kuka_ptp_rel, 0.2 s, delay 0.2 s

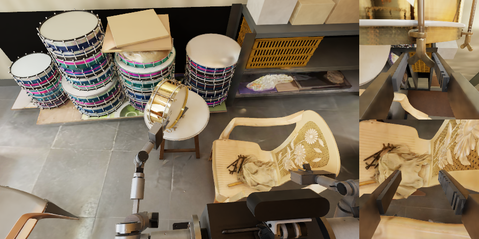R joints 98 -68 -70 -137 30 114 4, 317 -406 308, 56 -2 -83, -3 -100 0, 44. L joints -103 -91 94 -85 -67 29 -23, 669 247 327, 86 -51 -7, 6 -5 100, 31. Camera -46 230 1328, 58 -4 -81, -7 -100 1

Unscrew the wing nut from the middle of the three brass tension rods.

R: PTP_REL {A1 0.01, A2 0.05, A3 -0.04, A4 0.00, A5 0.04, A6 -0.01, A7 0.08}
R: GRIP(44.2)
L: PTP_REL {A1 -1.05, A2 -2.73, A3 -5.40, A4 5.07, A5 -9.33, A6 4.57, A7 13.38}
L: GRIP(0.0)
